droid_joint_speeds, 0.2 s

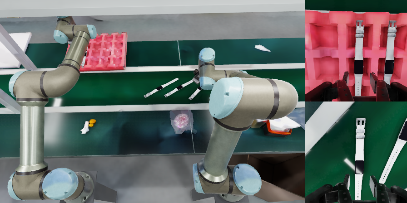R joints 86 -68 111 -144 -100 40, 598 -330 68, 18 -17 -97, 70 72 0, 43. L joints 89 -29 36 -105 -90 -2, 900 486 95, 14 1 -99, -2 100 1, 45. Camera -99 -4 1026, 51 0 -86, -2 -100 -1

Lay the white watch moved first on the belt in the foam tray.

[0.01, 0.00, -0.04, 0.07, -0.02, 0.00, 0.49, 0.00, 0.00, 0.00, 0.00, 0.00, 0.00, 0.48]
